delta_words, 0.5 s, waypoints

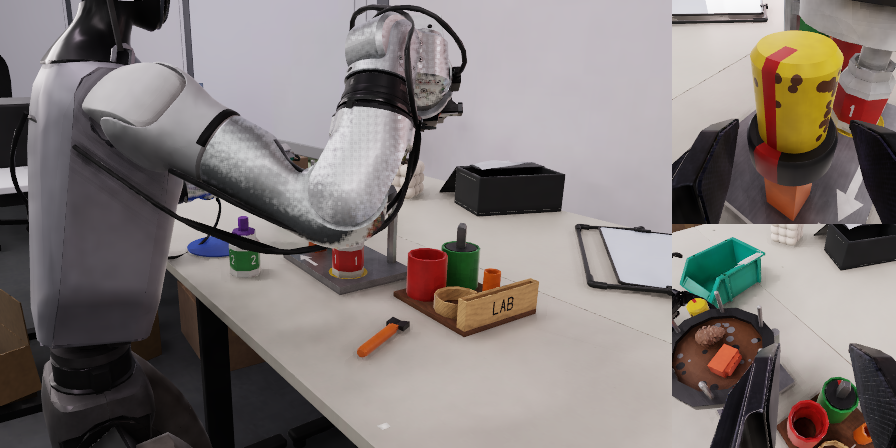R 103 75 712, 13 37 92, 99 -6 -12, 36. L -31 250 895, 89 26 -38, -39 -1 -92, 59. Camera 327, 0 29 96, 100 0 0

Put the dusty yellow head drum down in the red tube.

R close 1 L right 1 away 1 close 59
